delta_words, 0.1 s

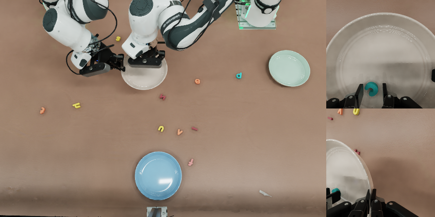R -183 880 468, 47 88 -2, -88 47 3, 5. L -68 880 489, -1 100 -1, -100 -1 3, 37. Camera 1042, -1 95 31, 100 1 0

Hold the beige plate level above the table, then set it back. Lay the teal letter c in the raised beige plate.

R tipaway 0 close 5 L right 35 up 49 away 2 tipaway 1 open 1
